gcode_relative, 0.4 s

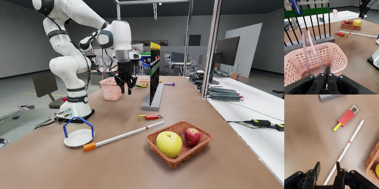R 365 -611 232, 2 3 -100, 95 -31 1, 40. L -44 -97 267, 78 -37 -51, -43 -90 0, 0. Camera 556 -1301 454, -14 94 -32, 99 14 0

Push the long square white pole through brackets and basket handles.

T1 G91 G1 X-2.4 Y-27.7 Z-35.2 A-0.4 B0.5 C-7.8 S40.0
